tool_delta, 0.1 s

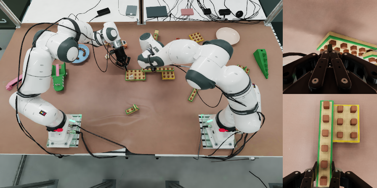R 82 1054 700, 23 97 -1, 5 -2 -100, 32. L -142 1047 700, 30 73 -62, 89 2 45, 0. Camera 1087, -2 91 42, 100 2 0

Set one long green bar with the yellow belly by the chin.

R498503504481500497468 L514503516498500497500
